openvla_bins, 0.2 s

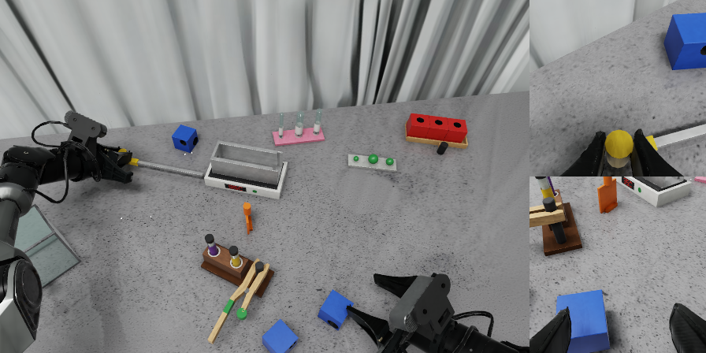R 161 186 593, -65 -24 72, 69 -58 43, 62. L -303 -46 809, 39 -22 89, 88 38 -29, 17. Camera 657, 0 -60 -80

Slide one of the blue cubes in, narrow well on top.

126 136 124 128 120 126 158 128 128 128 128 128 128 0
